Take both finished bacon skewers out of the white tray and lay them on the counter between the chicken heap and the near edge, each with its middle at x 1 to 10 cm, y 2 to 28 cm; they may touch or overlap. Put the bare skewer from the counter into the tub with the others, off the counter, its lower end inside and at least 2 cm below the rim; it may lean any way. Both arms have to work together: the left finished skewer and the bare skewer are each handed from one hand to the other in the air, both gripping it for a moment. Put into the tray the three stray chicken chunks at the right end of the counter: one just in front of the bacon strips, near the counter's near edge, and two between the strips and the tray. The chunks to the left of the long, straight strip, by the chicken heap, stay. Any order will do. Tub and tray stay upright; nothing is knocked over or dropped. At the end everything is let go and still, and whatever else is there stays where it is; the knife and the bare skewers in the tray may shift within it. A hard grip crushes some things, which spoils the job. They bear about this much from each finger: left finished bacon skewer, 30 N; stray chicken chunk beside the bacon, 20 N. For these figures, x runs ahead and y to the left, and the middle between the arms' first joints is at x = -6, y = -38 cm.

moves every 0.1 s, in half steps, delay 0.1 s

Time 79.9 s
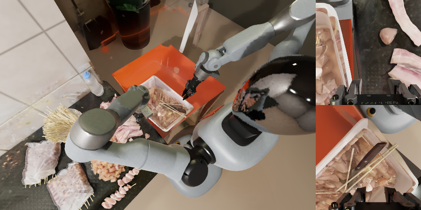C566 R538713355466591477505478403030e638597390 L475736315501600493421497439045e453597264

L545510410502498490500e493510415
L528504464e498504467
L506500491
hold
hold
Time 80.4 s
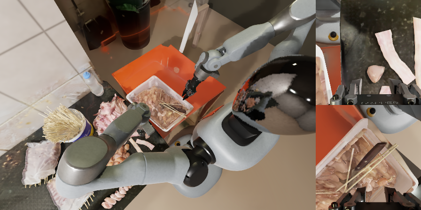C566 R538713355466591477505478403030e638597390 L481737303506600494422500438045e451598250

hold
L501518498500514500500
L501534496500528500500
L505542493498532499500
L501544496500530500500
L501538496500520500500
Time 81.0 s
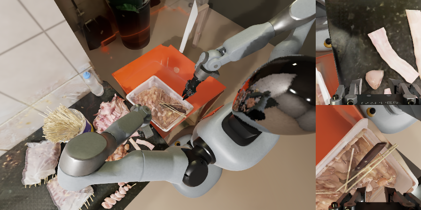C566 R538713355466591477505478403030e638597390 L481744302504600493411500454045e449601253

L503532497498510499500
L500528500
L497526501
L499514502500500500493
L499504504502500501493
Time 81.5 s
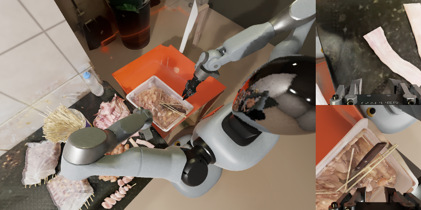C566 R538713355466591477505478403030e638597390 L482752301504600492408500461043e447606258

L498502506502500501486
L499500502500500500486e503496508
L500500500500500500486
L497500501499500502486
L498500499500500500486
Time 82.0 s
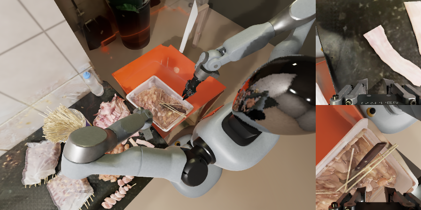C566 R538713355466591477505478403030e638597390 L481752302503600492408500461021e447606259

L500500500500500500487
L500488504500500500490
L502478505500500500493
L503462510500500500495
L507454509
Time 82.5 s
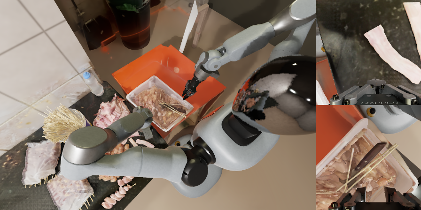C566 R538713355466591477505478403030e638597390 L482748302504600492408501460000e449603257

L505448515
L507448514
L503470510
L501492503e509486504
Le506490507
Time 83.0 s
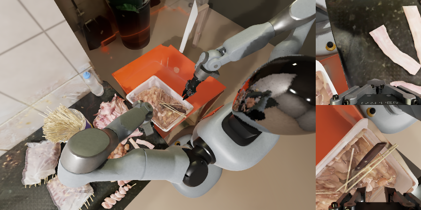C566 R538713355466591477505478403030e638597390 L483739305504600492408501460000e452597255

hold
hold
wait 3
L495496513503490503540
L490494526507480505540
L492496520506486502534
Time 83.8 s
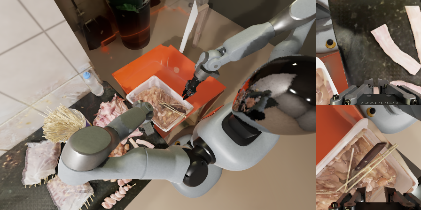C566 R538713355466591477505478403030e638597390 L482739306503600494410500456019e453596256

L491496518504488501514
L489496522503484503500
L488496523505486504500
L493498517504490501500
L495498513504490501500
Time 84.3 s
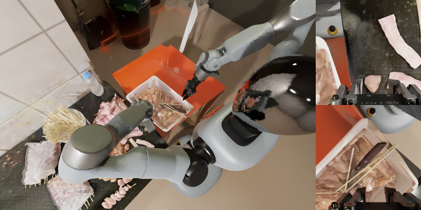C566 R538713355466591477505478403030e638597390 L481738311502600498417500445042e453595257

L492498514504490501500
L495498513502492501500
L494498515504490501500
L496498511501494503500
L499498504
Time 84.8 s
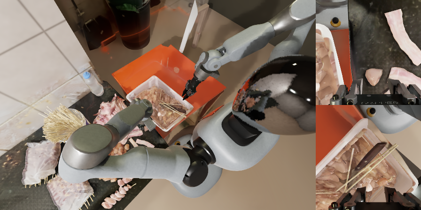C566 R538713355466591477505478403030e638597390 L479738313500600500421500438042e453595257

L497498503
hold
hold
hold
hold
hold
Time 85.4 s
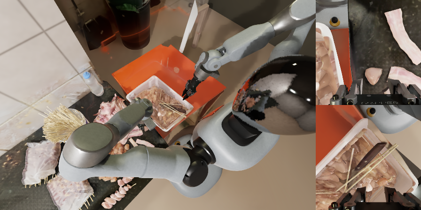C566 R538713355466591477505478403030e638597390 L479738314500600500421500438042e453596259

hold
L501520503503510499500
L500538504501522498500
L503546499498522499500
L497546501499520502500
L502540501500514500500
L502532501498508499500
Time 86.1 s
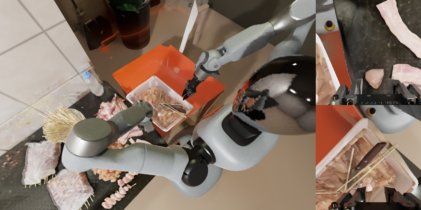C566 R538713355466591477505478403030e638597390 L479747315500600501412500452042e450601263

L500526500
L499524502
L500516500501500498493
L502506501500500500493
L501502498500500500486
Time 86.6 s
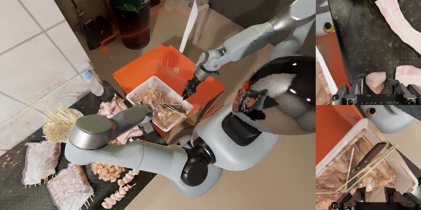C566 R538713355466591477505478403030e638597390 L479752315500600500411500455039e449604267

L501502498500500500486
L503502499500500500486
L503502499500500500486
L501502496500500500486
L501500498500500500493
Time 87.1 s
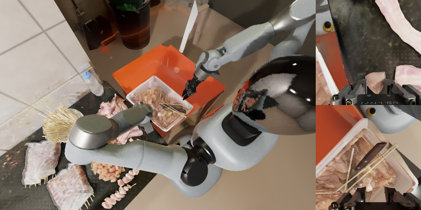C566 R538713355466591477505478403030e638597390 L479752315500600500411500454027e449604267

L503488499500500500493
L504476500500500500493
L504462506
L504454510
L503448519
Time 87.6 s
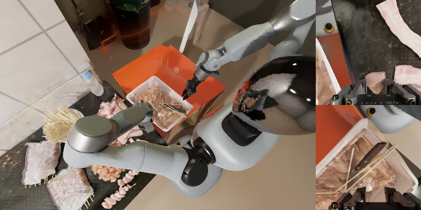C566 R538713355466591477505478403030e638597390 L480747315500600500411500454027e451601265

L505448519
L503468514
L500490506
hold
hold
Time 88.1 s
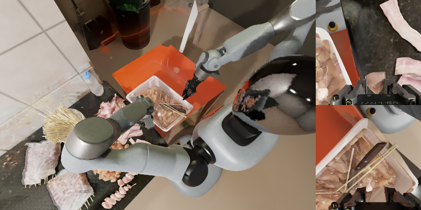C566 R538713355466591477505478403030e638597390 L480739318500600500411500454027e454596265

hold
L514496519494502498490
L531492536490502494490
L536490555493500497490
L536494555496498499490
L540496555498500499490
L540496555498500499490
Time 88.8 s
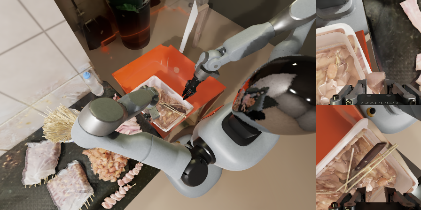C566 R538713355466591477505478403030e638597390 L490738326504600493411500454027e458595278

L540508555
L537520554500500500490
L529538540
L521552534
L516560524
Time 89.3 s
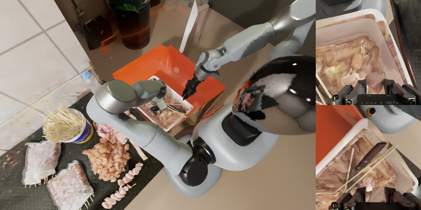C566 R538713355466591477505478403030e638597390 L500743337504600492411500455027e463599294

L513560520e487562538
L509548516e482558523
L507536514
L501518513500500500514
L501506507500500500514
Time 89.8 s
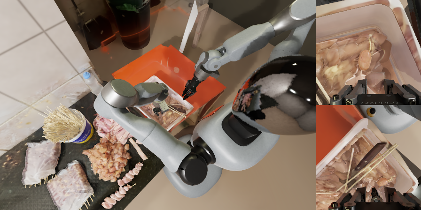C566 R538713355466591477505478403030e638597390 L502756340504600491411500455030e461610302

L500500506500500500510e488514493
L500500504e486514492
L499476504
L495450502
L496428500
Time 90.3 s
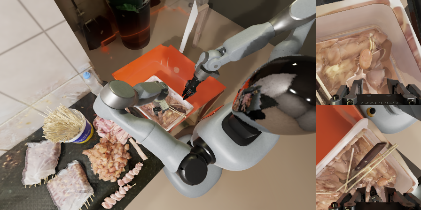C566 R538713355466591477505478403030e638597390 L502751341504600491411500455040e460609299

L497418497
L500424500
L500436500
L500466500e494488476
L499490502
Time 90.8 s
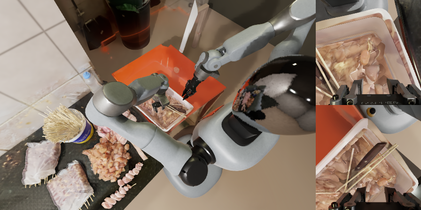C566 R538713355466591477505478403030e638597390 L501735341504600491411500455040e461599292

hold
hold
hold
hold
hold
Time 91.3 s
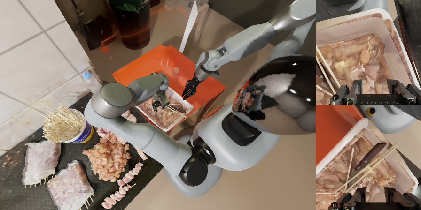C566 R538713355466591477505478403030e638597390 L501735341504600491411500455040e460599291

hold
hold
hold
hold
hold
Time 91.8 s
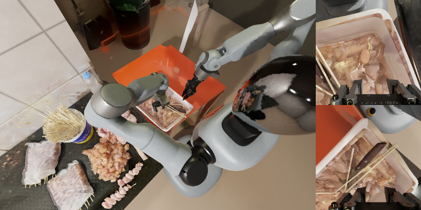C566 R538713355466591477505478403030e638597390 L501735341504600491411500455040e460600291

hold
hold
hold
hold
hold
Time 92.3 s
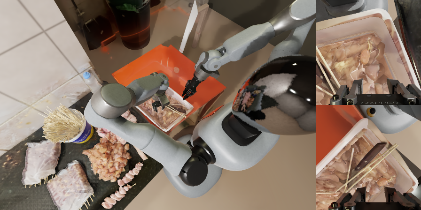C566 R538713355466591477505478403030e638597390 L501735341504600491411500455040e460600291

done
